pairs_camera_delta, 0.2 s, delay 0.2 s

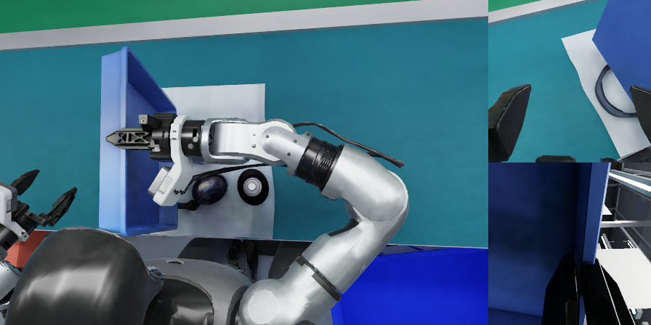R -178 -34 545, -98 -2 22, -22 -13 -97, 3. L -343 38 705, 44 -68 58, 90 37 -25, 82. Camera 850, -20 -9 -98

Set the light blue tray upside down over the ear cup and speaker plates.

R: position x=-13 y=+9 z=+28 rotation rx=+1.2 ry=-16.3 rz=+1.5 grip=-3 | L: position x=+0 y=+0 z=+0 grip=+1
